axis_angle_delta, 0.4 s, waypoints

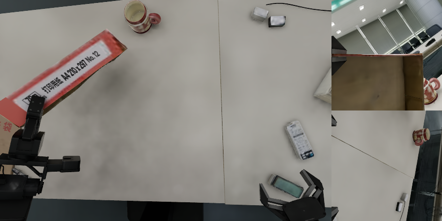R 251 -439 199, 75 29 -60, 37 -93 1, 107. L 457 167 343, 97 -24 -6, 9 57 -82, 4. Camera 447 -197 739, -3 13 -99, -2 -99 -13

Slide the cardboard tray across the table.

left position: -0.2 -3.1 -3.3; rotation: -0.93 0.31 -0.21 25.7; gripper: 0.0
